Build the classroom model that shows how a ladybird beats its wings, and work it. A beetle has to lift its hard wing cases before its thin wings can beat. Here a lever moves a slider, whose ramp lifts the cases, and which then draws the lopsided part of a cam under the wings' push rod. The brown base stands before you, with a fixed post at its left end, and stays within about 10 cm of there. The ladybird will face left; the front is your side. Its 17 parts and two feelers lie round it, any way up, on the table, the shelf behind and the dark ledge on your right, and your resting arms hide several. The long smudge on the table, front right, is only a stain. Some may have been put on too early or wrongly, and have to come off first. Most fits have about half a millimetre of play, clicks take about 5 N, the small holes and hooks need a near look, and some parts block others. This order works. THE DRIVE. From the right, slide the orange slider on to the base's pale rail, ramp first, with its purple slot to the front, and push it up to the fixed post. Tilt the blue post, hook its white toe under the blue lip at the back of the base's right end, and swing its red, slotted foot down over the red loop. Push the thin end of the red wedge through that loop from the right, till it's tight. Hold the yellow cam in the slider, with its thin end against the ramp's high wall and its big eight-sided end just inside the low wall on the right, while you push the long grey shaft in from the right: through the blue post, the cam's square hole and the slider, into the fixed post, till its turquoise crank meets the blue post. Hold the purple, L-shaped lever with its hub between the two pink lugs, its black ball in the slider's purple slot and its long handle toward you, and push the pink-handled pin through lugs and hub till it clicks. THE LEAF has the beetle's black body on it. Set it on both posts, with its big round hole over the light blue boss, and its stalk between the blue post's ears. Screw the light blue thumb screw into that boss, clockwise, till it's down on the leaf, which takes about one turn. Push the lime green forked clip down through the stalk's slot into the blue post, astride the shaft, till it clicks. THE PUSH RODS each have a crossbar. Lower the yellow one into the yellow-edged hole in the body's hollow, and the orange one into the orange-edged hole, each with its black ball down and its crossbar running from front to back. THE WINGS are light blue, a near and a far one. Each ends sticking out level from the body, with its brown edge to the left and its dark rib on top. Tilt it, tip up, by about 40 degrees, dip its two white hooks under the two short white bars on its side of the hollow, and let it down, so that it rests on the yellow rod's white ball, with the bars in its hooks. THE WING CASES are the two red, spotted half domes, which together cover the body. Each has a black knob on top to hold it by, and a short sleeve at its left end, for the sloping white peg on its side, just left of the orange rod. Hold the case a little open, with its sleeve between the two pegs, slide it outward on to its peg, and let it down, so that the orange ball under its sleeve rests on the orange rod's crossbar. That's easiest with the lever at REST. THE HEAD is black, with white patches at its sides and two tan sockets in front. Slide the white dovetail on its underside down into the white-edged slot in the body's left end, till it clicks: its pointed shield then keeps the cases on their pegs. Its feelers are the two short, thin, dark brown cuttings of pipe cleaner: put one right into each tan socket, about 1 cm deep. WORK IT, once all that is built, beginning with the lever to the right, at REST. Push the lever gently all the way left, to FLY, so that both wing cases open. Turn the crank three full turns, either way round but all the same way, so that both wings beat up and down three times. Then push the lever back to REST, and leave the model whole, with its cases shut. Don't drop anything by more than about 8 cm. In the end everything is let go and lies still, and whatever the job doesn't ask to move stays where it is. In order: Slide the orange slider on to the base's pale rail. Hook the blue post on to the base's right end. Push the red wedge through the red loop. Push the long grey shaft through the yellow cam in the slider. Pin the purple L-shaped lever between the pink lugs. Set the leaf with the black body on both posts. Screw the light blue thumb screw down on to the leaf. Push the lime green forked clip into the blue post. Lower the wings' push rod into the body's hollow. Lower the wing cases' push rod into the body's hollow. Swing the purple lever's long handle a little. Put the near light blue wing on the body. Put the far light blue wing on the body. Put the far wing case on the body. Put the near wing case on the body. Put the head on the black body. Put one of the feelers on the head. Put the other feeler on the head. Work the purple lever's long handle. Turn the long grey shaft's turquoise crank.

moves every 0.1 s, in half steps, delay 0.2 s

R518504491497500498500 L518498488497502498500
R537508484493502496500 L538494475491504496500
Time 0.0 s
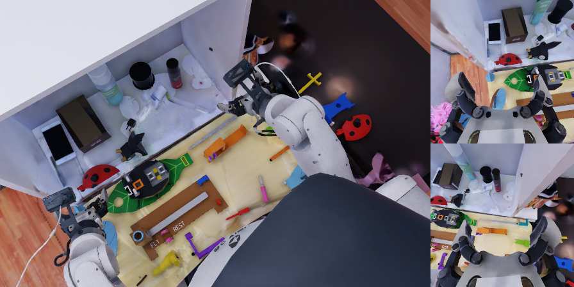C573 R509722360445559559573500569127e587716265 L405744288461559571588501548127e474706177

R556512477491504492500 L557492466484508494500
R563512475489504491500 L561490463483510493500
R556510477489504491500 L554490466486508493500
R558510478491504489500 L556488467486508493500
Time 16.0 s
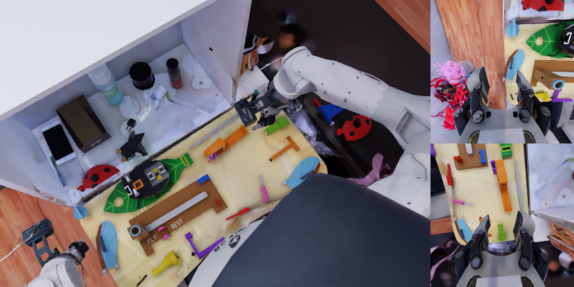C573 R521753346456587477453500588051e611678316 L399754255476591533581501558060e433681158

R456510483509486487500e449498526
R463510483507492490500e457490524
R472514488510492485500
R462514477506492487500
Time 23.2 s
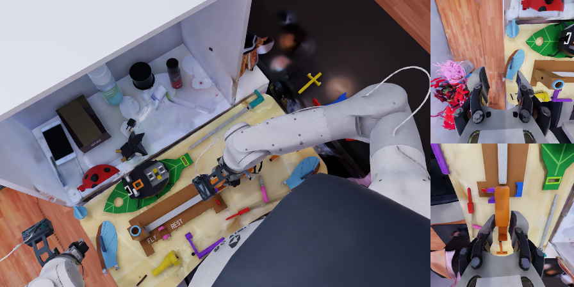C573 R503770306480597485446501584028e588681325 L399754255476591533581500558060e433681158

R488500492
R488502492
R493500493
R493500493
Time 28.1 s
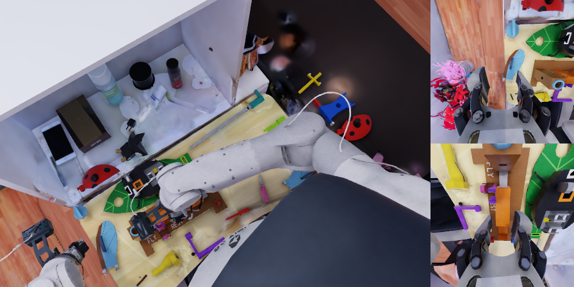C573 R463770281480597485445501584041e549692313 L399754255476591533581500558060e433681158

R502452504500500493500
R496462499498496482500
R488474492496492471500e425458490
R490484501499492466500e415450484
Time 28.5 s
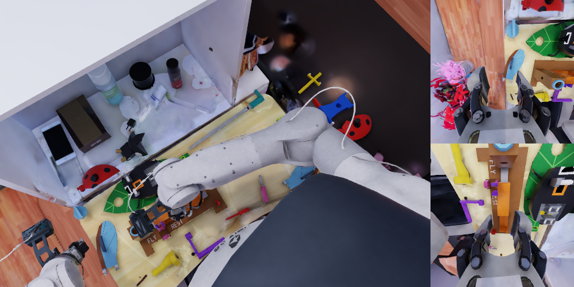C573 R464762281485598485445505583041e547689314 L399754255476591533581500558060e433681158

R499490516502492465500
R511494519503492463500
R515492520503494463500
R523492523503496463500e426420474
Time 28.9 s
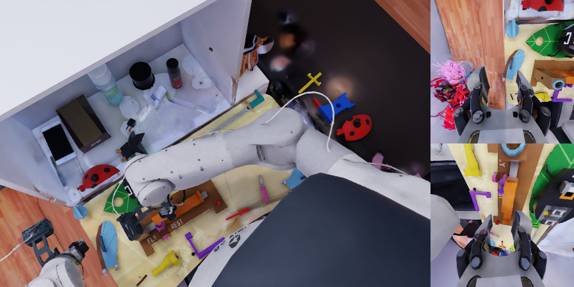C573 R464759281511598482442521579041e532681310 L399754255476591533581500558060e433681158

R532492543510494463500
R544496561518494466500
R555496566519496467500
R543498555516498477500
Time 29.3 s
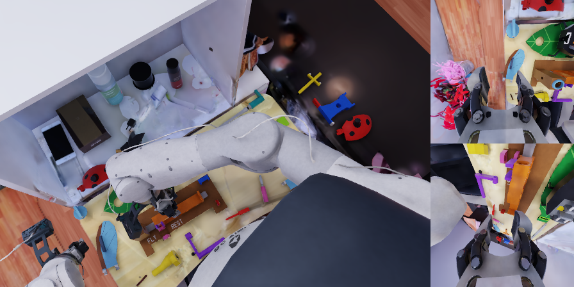C573 R470757283536591482446536576041e518669304 L399754255476591533581500558060e433681158

R542500557516498484500
R552500552512500482500
R562498551512500479500
R538498537511498488500
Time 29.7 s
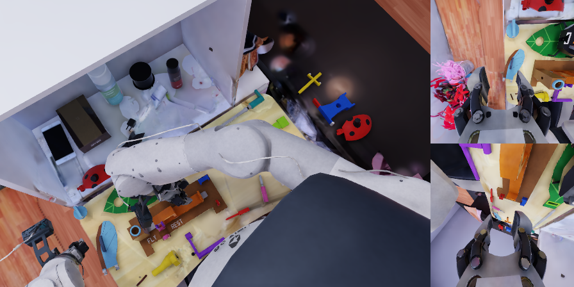C573 R479757292551586490452538579041e513661300 L399754255476591533581500558060e433681158

R540500534510500492491
R550502536510502492491
R563500549511504491494
R540500529506504494500
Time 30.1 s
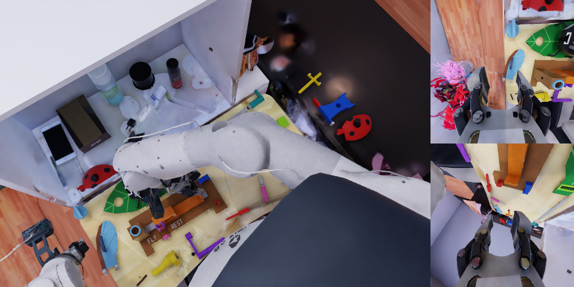C573 R488757300557582496455536582037e513658301 L399754255476591533581500558060e433681158

R543500529506504494500
R553502536509504494500
R564502548511506495500
R540502529507504497500
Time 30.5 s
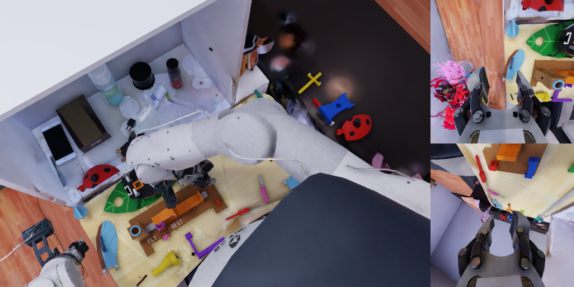C573 R497757307561579499458533585034e516654307 L399754255476591533581500558060e433681158

R540500529508506498500e508476513
R552502534510508499500e512470518
R566500549513508499500
R544500532508506498500
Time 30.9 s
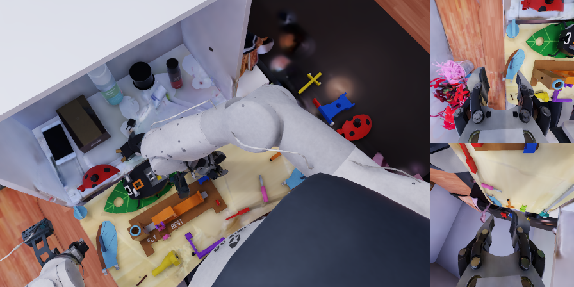C573 R506758314561579502462527588034e519650311 L399754255476591533581500558060e433681158

R542502528507506500500
R552506534508510503500
R562504544511512502500
R543500529506508502500
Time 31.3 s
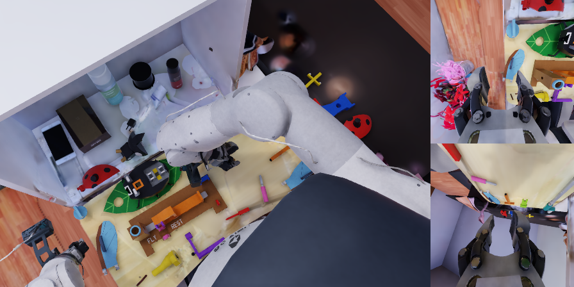C573 R515758321561579504466521592034e523646315 L399754255476591533581500558060e433681158

R534500521506506502500
R532502521507506504500
R533502519505506503500
R528502516504506501500
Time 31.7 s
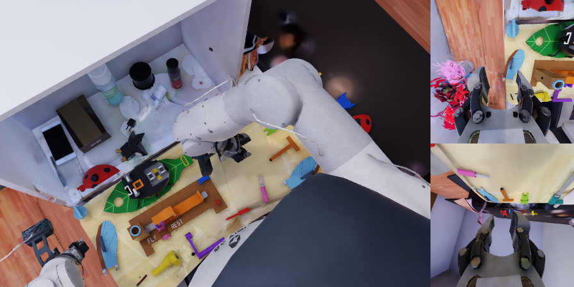C573 R523759327559581505471515595034e528642320 L399754255476591533581500558060e433681158

R523502513504506501500
R518502509
R516500508502504501500
R514500507
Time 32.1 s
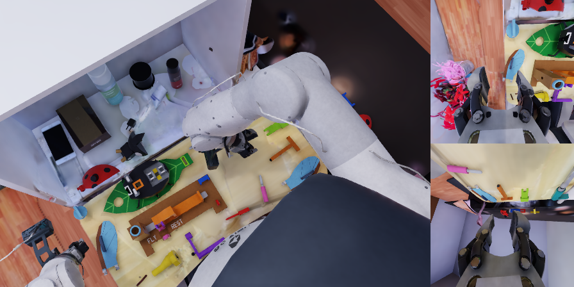C573 R527759331558581506474511596034e531641322 L399754255476591533581500558060e433681158

R516500508502504501500
R514502507
R511502505
R506500502
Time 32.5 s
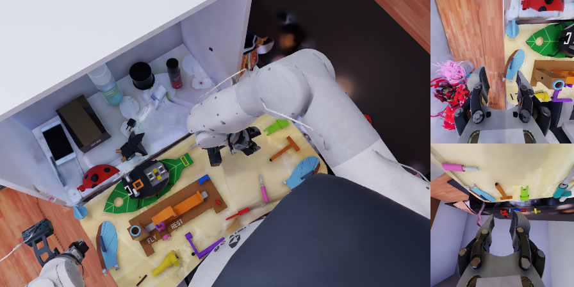C573 R530759333557582506476510597034e532640323 L399754255476591533581500558060e433681158

R504500498
R504500498
R504502498
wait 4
R524504518507508504500
R548506537512514511500
R563502547513518509500
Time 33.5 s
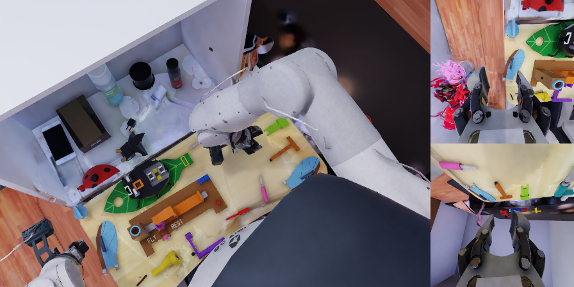C573 R531760334556582506477509597034e534640324 L399754255476591533581500558060e433681158

R539500528507510504500
R536502529507512507500e544492520
R545506537511516512500e562490527
R553504540511520512500
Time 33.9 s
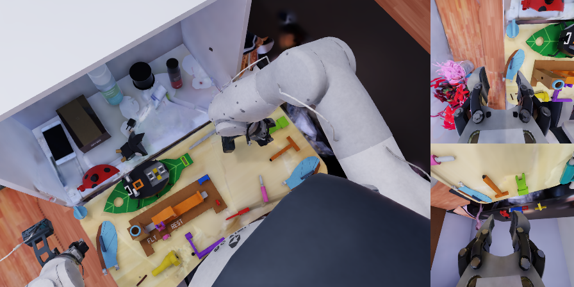C573 R541761341552585507486501599034e541637328 L399754255476591533581500558060e433681158

R552504537512520515500
R553506543512522518500
R544504532509518511500
R543504533510520514500
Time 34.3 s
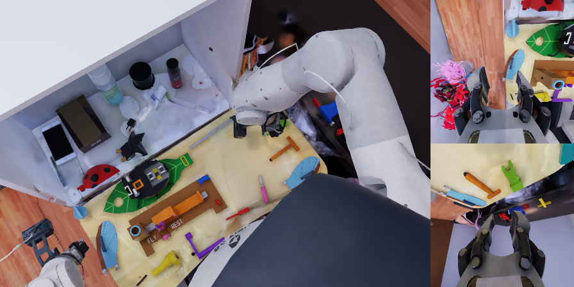C573 R550763349544590508500492600034e553635332 L399754255476591533581500558060e433681158

R547506538511524519500e583496512
R540502529508518510500e562500508
R532504524507518512500
R534506535511524519500
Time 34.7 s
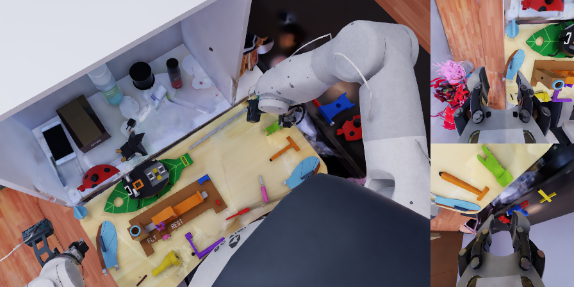C573 R560764356536593508515485598034e567634335 L399754255476591533581500558060e433681158

R551508539512530522500
R546508536512530522500
R540506537512530522500
R540504537509530523500
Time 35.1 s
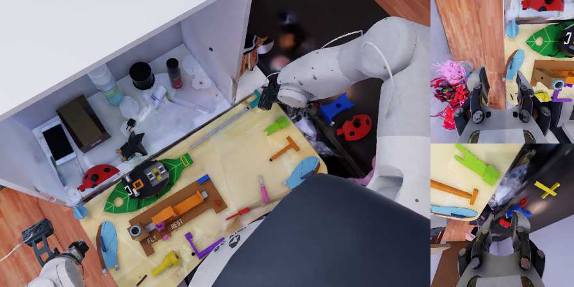C573 R567766362524597510534482592034e580634335 L399754255476591533581500558060e433681158

R537506534509530523500e580516484
R534506532509530523500e578520480
R527506528509530523500
R523504530508530524500
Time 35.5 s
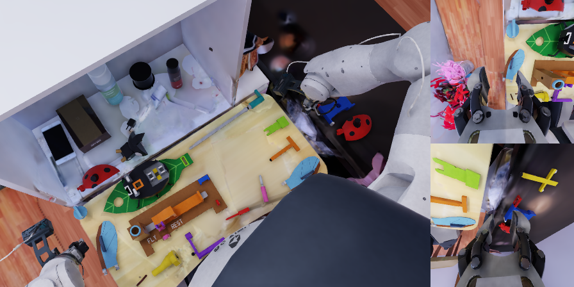C573 R575768368511599512555484582034e595636332 L399754255476591533581500558060e433681158

R523504527508530524500
R525504527508530524500
R524506526506528523500
R525508527504524519500
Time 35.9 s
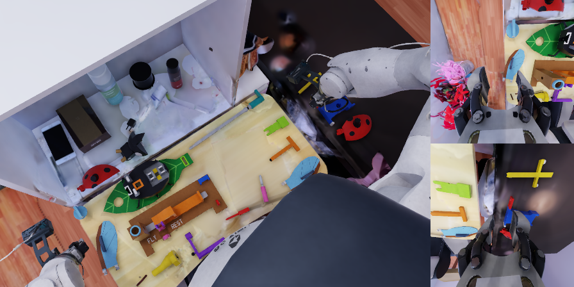C573 R580769372497599517573491568034e606640328 L399754255476591533581500558060e433681158

R522508524504518515500
R515512517503510507500
R505514511
R499514509502502501500e492514504
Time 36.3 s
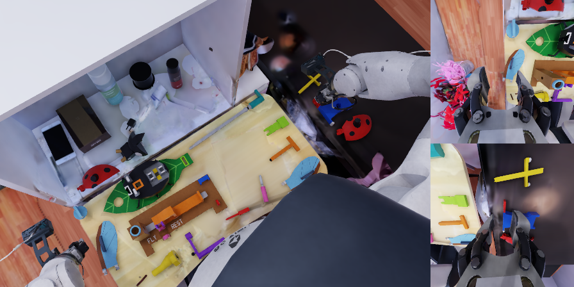C573 R585771377487597521583499556034e613644325 L399754255476591533581500558060e433681158

R497512508e495514504
R500514507
R500514507
R497510508
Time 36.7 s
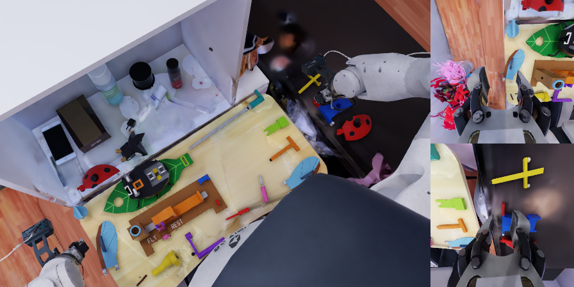C573 R585774378487597522584499555034e611646325 L399754255476591533581500558060e433681158

R498504506
R498500503
R498498503
R498498503
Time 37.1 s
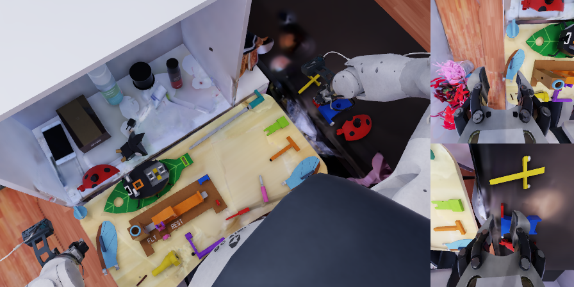C573 R585776378487597522584499555034e610648326 L399754255476591533581500558060e433681158

R498498503
R498498503
hold
hold
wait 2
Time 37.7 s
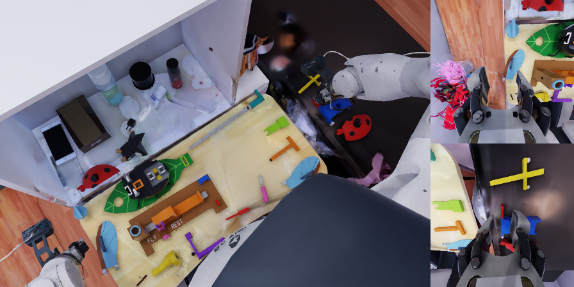C573 R585776379487597522584499555034e609648327 L399754255476591533581500558060e433681158

R498516503
R495530504
R499526502
R502522501497500501500
R501522503
R501522503
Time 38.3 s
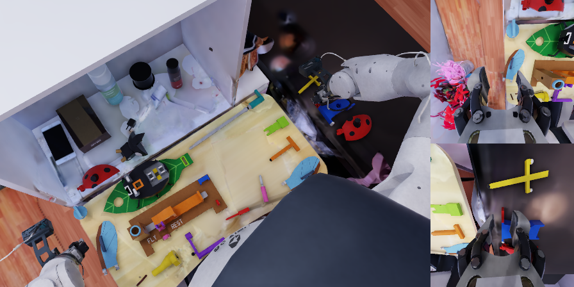C573 R584780380486597521584500555034e606650328 L399754255476591533581500558060e433681158

R502518501
R502514501
R502514501
R499516502
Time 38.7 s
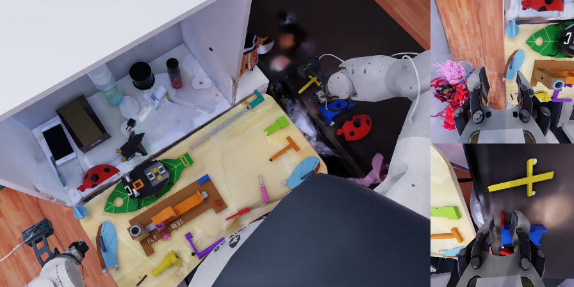C573 R583783380486597521584501554034e603653329 L399754255476591533581500558060e433681158

R499514502
R500510500
R503504499
R501502498500500500467
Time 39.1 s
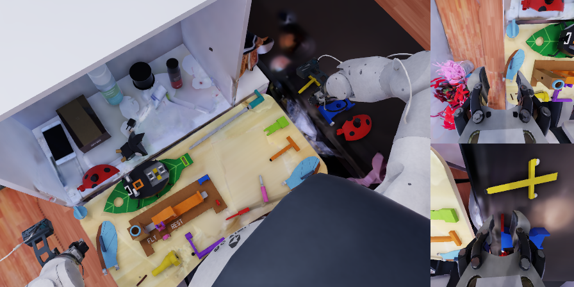C573 R583785381486597521584501554034e601655330 L399754255476591533581500558060e433681158

R501500498500500500467
R501500498501500498479
R501502498501500498495
R501502498500500500495
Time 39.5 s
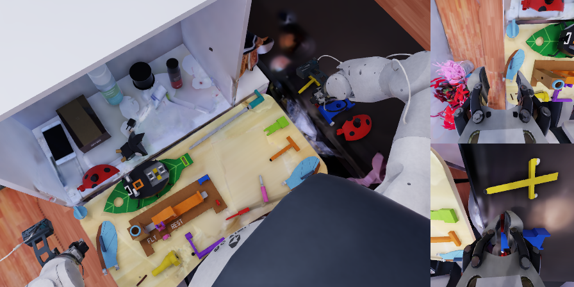C573 R583786381486597521584500554006e601656330 L399754255476591533581500558060e433681158

R501502498500500500495
hold
hold
hold
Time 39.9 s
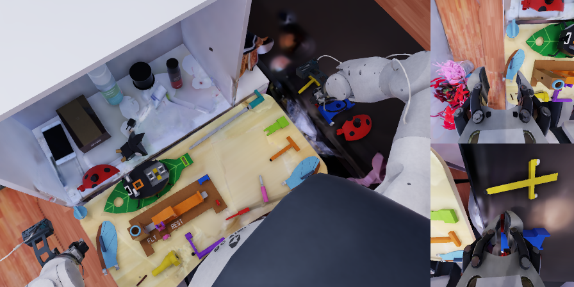C573 R583786381486597521584500554006e601655330 L399754255476591533581500558060e433682158

hold
R501484498 L516492516501500496500
R501466498 L534484532503498492500
R491456496502496501495 L549474549506498484500
R478456493504492505495 L555472551507500478500
R473460487504490505495 L549470552509500479500
R476468486507486504495 L548472551506500480500
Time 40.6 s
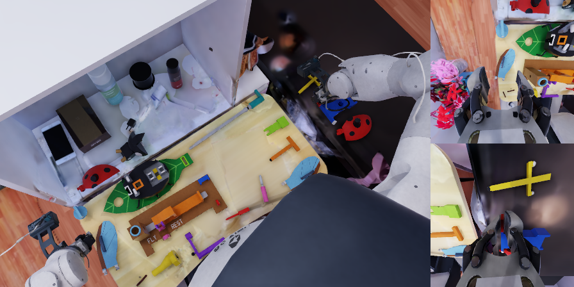C573 R582780380486597522582499557006e605651329 L406751261483592534580493559060e433684162

R472476484507480507495 L549470552506500480500
R475480483507478507495e532494481 L551468553506502480500
R483486489504486505495e524498485 L533480537504502486500
R481484489504488505495 L532480536505502489500
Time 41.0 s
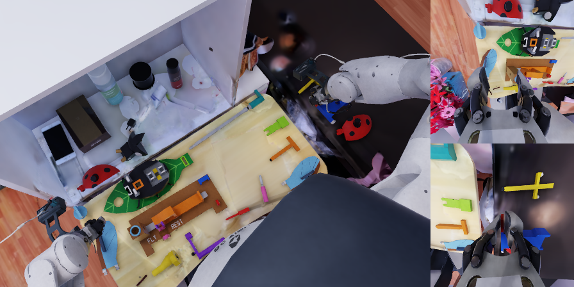C573 R578775377480595524575499567006e610647326 L417746271497592538578478558060e433688168

R475480488507482504495 L543478541504502483500
R472480481507480507495 L552470552505502482500e486504539
R479486488506486506495 L532480536503502488500e481494525
R482486488504486505495 L528482533502504489490
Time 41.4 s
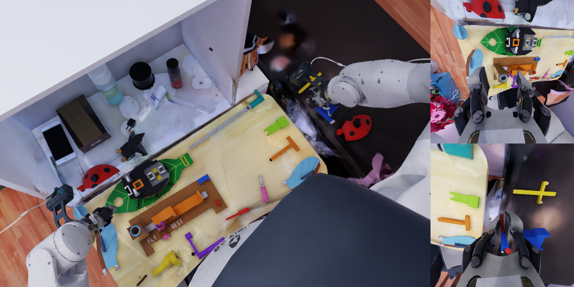C573 R574772374474593525566498575006e614646324 L425741279508591541576468557060e432690174

R477482484507482504495 L538478540502504487490
R472480481507480507495 L552470552506506484493
R479486488504486505495 L534480535505504489500e484494528
R480486487504486505495e521506483 L533480534502504489500e478488529
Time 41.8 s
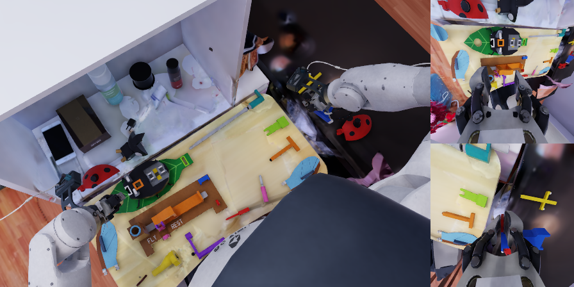C573 R570769371468591525556496583006e617645321 L433736287517589542574460554051e430691181

R475482483508482506495e526508479 L537478539501506488500
R470480480507480507495 L550470551503508485500
R476484489504486505495 L534480535502504489500
R479486488504486505495 L533480534501504491500e485490533
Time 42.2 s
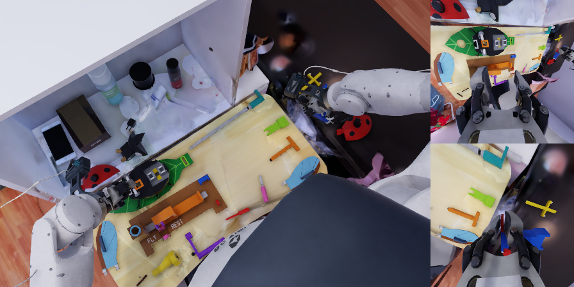C573 R565766367462589525545494589006e621646318 L441732294527586543572452550051e428690188

R476482482508482506495 L543478541501506488500e484486542
R470480477507480507495e519506482 L547472548503510488500
R477486484504486505495 L533482534501506491500
R477486487506486506495 L534482532501506491500
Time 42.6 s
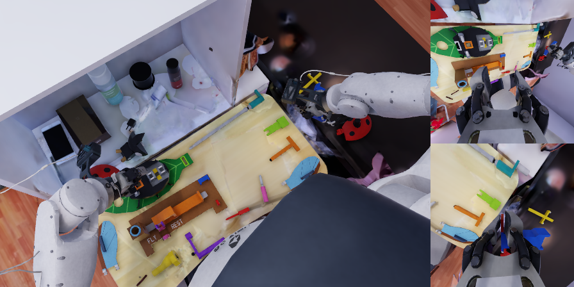C573 R561763364457587523534492594006e623645316 L449727302536583543570445547051e427690196

R473484482507480504495 L543476541501508488500e492486548
R472482477507478504495 L553470550502512487500e491482557
R480484487505486503495 L530482534501508496500
R481486485505486503495 L534484532500508493500
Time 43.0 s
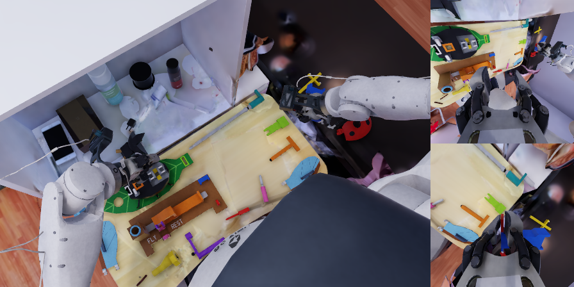C573 R556761360451584521522488597006e624645315 L458722309545579542567439542051e427689205

R475484481508480506495 L544480539499510490500
R471482478508478506495 L553474550501512488500e504480563
R480486487505486503495 L534482535500508493500e494478542
R480486487505486503495 L531486533499510497500
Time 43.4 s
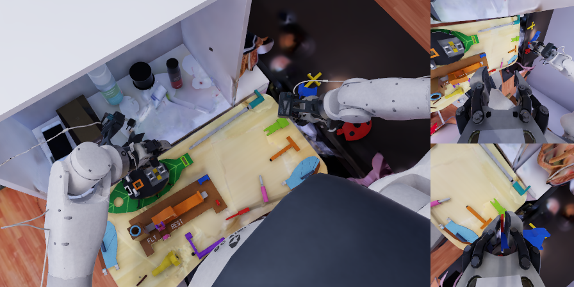C573 R552758356446582518510484598006e624643316 L466718317553576539566435538051e428687214

R476484482507480504495 L545482540499512494500
R471482478508478506495 L557476548499514490500
R480488487505486503495 L535484533500510493500
R481486485505486503495 L537490532498512496500e507468550
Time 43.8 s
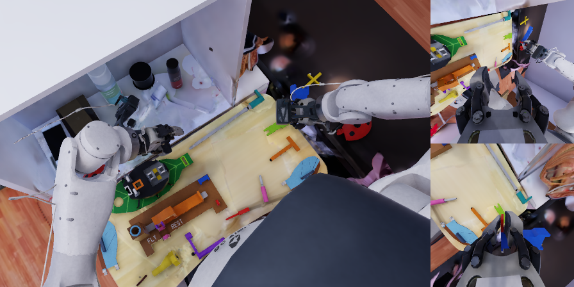C573 R547755352441579515498480598006e623641317 L474715325559573534565432533051e429683225

R475482481508478506495 L548492539496518495500e513456567
R471482476508476506495 L554492546497520498500
R466480472510472507495 L549512535496514499500
R460476466512468508495 L547528524497508501500
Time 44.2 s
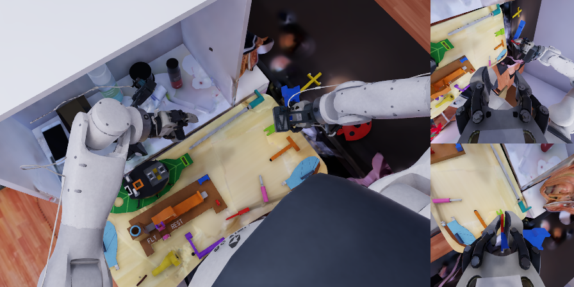C573 R543753348437577510486476596006e622639317 L484712332566570527565429527051e433678236

R458474465512466508495e480484515 L527524511
R458474465512466508495e477484516 L508508503
R460476466513464509495 Le486484503
R461478464513466509495 Le486482503
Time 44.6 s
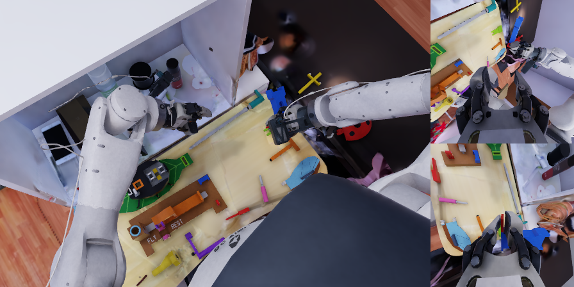C573 R535748341432573501466467588006e619637319 L491715336567571522566429525051e438675243

R465478467512466508495 L493504500
R465478467511464509495
R467478471512466508495
R467480473513466509495
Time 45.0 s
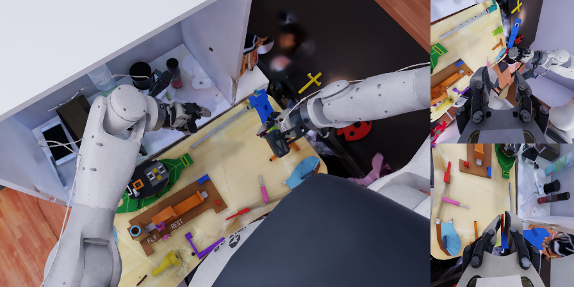C573 R528744333428569489447457573006e615635322 L490715336567571522567430525051e437673243

R468480472513464509495
R472482474512466508495 Le487484501
R474482478513466509495 Le486482503
R476482479513466509495 L496504499
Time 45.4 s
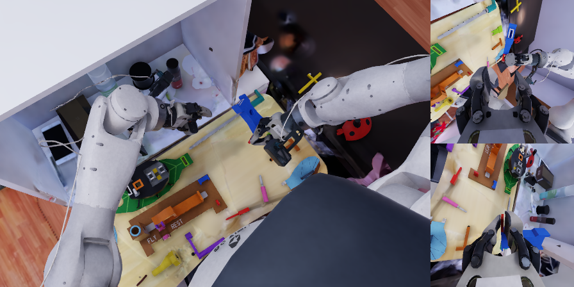C573 R522740327429566476434448554006e610633325 L491715336568570522566429525051e437673243

R479484481514466507495
R481486485513468506495
R487490494507480504495
R491492496508482506495
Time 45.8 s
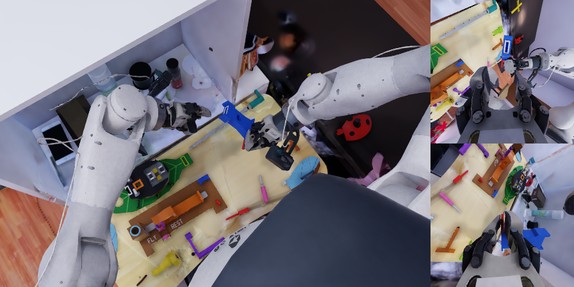C573 R518737321432565465426440531006e604631328 L490715336567571522567430525051e435672244

R492492494510478507495
R490490493508478506495
R492490497509482504495 Le492486502
R493490496509482504495 Le492486502
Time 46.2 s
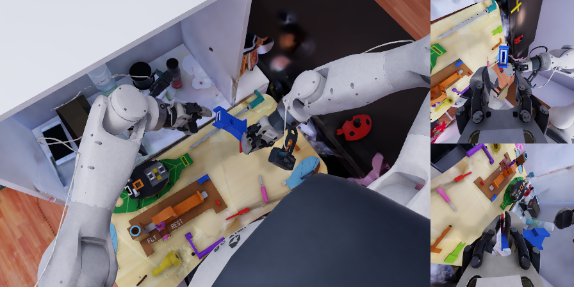C573 R516735319436564458425436517006e600630329 L491716336567571522567430525051e435671244

R492488494507482504495 L496502499
R492490497507484504495
R496494502505492503495
R498498503
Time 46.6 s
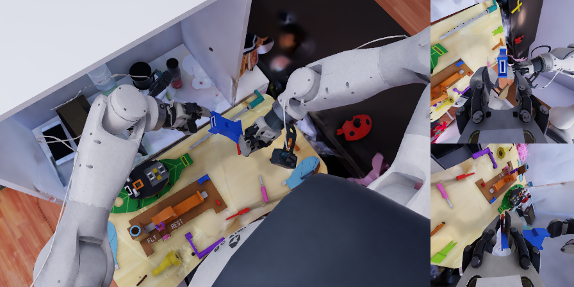C573 R515733317440564453426433504006e597629330 L490716336567571522567430525051e434670244

R498498506
R498498506
R499498504
R498498503
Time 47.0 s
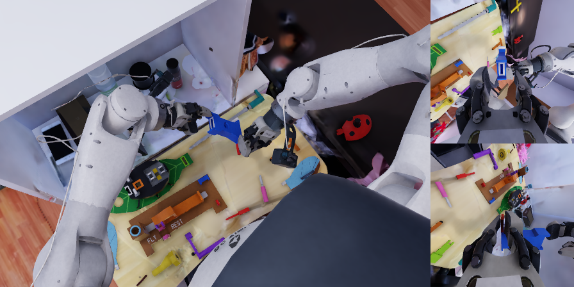C573 R515733317440564452426433501006e596628330 L491715336567571522567429525051e434670244

R498498503
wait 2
L512514503
L522524507501502498500
L522522503
L516520501
L517518504
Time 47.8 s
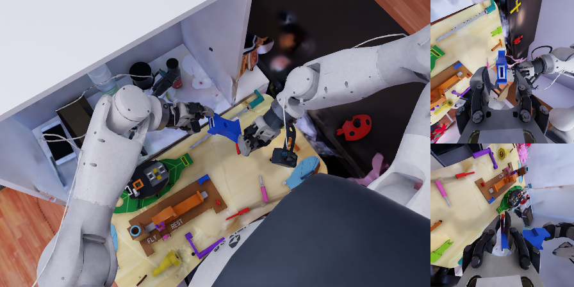C573 R514733317440564452426432501006e597628330 L493718337568570522566429523051e436670245

L518518502
L516516501
L512514501
L512512501
